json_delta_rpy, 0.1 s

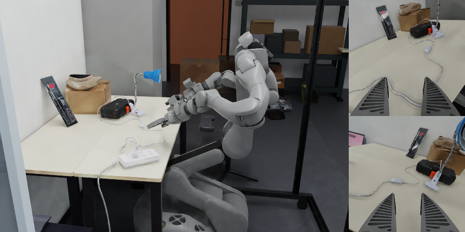R 423 -221 106, 86 16 -48, 27 -94 19, 66. L 437 111 106, 73 -40 -56, -59 -78 -21, 92. Camera 104 1840 803, 13 -93 -34, -99 -14 0

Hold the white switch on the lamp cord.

{"right": {"position": {"x": 3.5, "y": 3.0, "z": -2.5}, "rotation": {"roll": 0.6, "pitch": 0.2, "yaw": 0.6}, "grip": 0.45}, "left": {"position": {"x": 1.3, "y": -11.6, "z": -6.4}, "rotation": {"roll": -0.3, "pitch": 1.1, "yaw": -2.1}, "grip": 0.71}}
